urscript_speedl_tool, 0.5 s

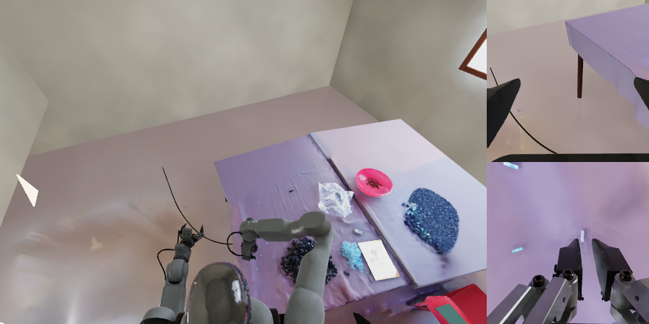R 12 1323 500, 0 100 0, -96 0 27, 14. L -303 1176 615, 9 29 95, 100 2 -10, 98. Camera 1348, -1 73 68, 100 2 0

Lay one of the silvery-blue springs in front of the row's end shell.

speedl(in_tool([0.002, 0.001, 0.025, 0.00, 0.00, 0.00]), a=5) # right
rq_move(255) # right
speedl(in_tool([0.000, 0.000, 0.000, 0.00, 0.00, 0.00]), a=5) # left
rq_move(0) # left
